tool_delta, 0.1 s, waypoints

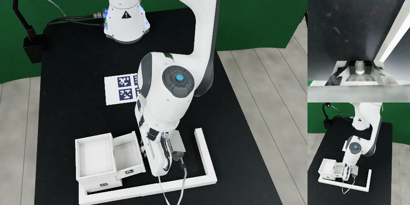R -19 685 304, -24 97 -9, 27 -2 -96, 18. Camera 776, 0 83 55, 100 0 0

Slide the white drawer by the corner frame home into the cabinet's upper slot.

R492509512505495511482
